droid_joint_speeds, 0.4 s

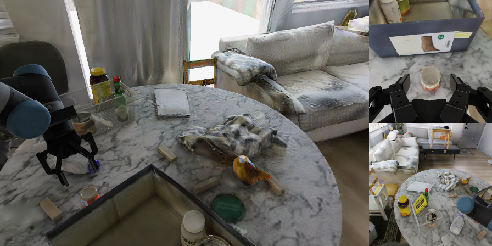R joints -181 -81 136 -131 -133 110, 348 -39 94, -18 -68 -71, -97 26 -1, 64. Camera 143 -511 572, 66 47 -58, 58 -82 0

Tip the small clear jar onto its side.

[-0.05, 0.15, 0.07, -0.26, -0.01, -0.06, 0.25]
